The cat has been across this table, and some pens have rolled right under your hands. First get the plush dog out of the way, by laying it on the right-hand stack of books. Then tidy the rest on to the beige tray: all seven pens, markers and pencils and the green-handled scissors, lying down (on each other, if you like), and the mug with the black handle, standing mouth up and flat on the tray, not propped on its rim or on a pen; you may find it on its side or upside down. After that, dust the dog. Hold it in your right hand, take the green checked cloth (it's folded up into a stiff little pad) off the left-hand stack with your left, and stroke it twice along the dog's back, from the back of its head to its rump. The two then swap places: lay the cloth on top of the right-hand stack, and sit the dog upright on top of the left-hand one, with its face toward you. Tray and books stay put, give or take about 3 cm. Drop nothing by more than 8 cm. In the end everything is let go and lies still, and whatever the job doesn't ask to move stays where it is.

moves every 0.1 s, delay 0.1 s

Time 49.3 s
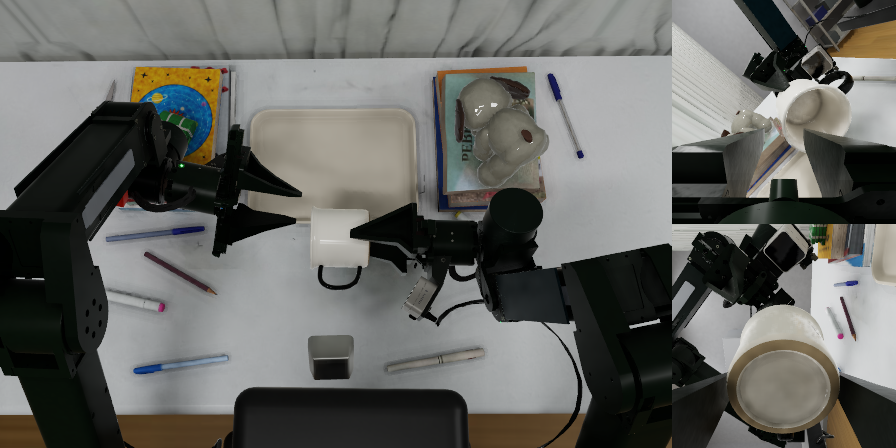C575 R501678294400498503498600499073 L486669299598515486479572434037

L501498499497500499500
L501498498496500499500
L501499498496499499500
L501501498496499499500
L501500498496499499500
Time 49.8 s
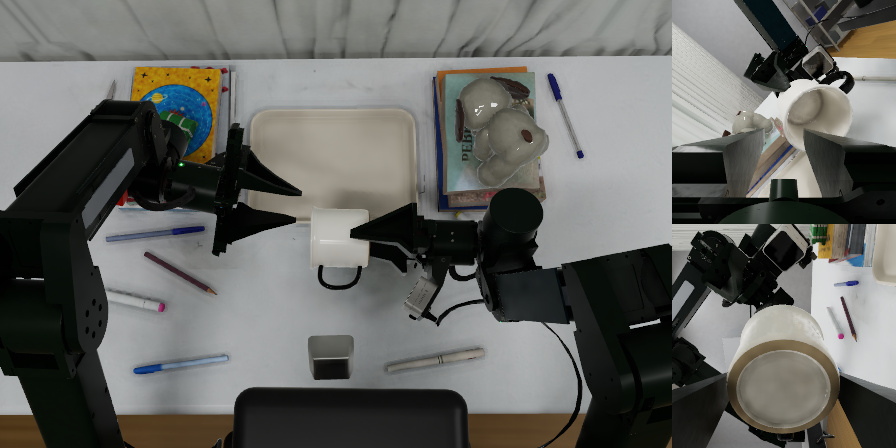C575 R501677294400498503498600499073 L486669300598515486479572434037

L501499498496499499500
L501499498496499499500
L501499499497499499500
L501498499497500499500
L501498498497500499500
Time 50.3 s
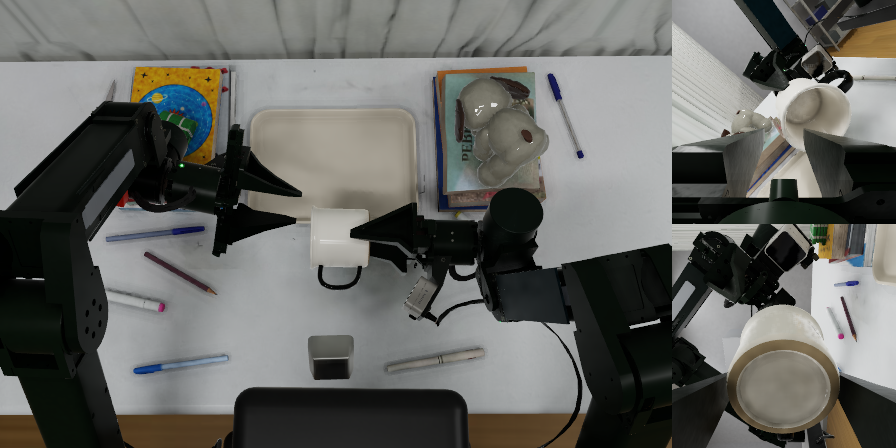C575 R501677294400498503498600499073 L486669300598515486479572434037

L501499498496499499500
L501500498496499499500
L501500498496499499500
L501499498496499499500
L501499499496499499500
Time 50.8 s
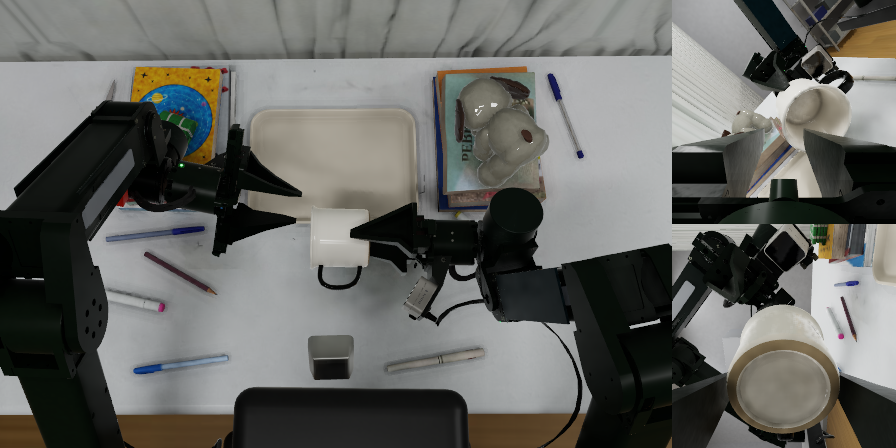C575 R501677294400498503498600499073 L486669299598515486479572434037

L501498499497499499500
L501498499497500499500
L509499497496499498500
L517501494496499498500
L522501494496499498500
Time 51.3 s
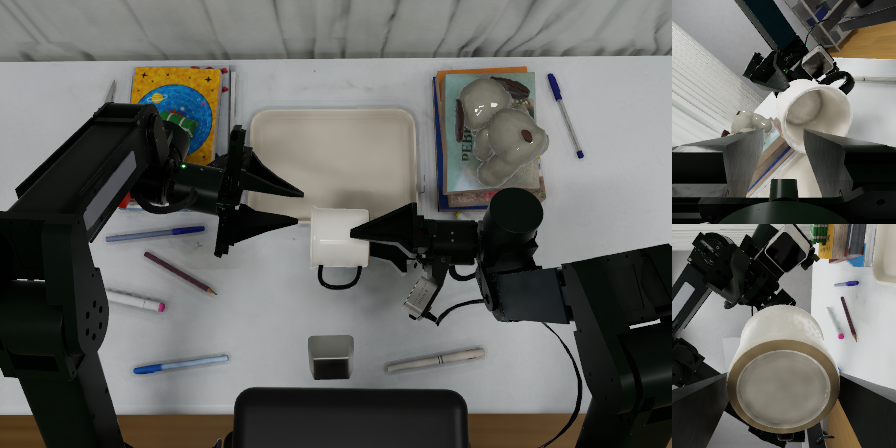C575 R501677294400498503498600499073 L487670299598515486480572433037

L521500496496499498500
L516500498495499498500
L513500498495499498500
L507499498496499498463
L503498499497499498463
